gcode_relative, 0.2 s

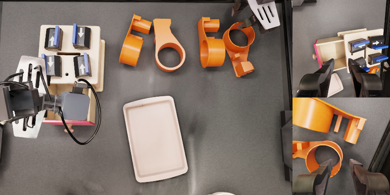R 334 -257 70, -5 16 -99, 94 34 0, 31. L 113 216 195, 26 1 -97, 96 -13 26, 28. Camera 0 3 833, 16 -2 -99, 0 -100 2

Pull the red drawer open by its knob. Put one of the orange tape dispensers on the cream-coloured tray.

T1 G91 G1 X-0.4 Y0.0 Z-0.7 A0.0 B0.0 C0.0 S31.3
T2 G91 G1 X16.7 Y4.1 Z2.3 A3.9 B4.0 C-16.1 S28.2
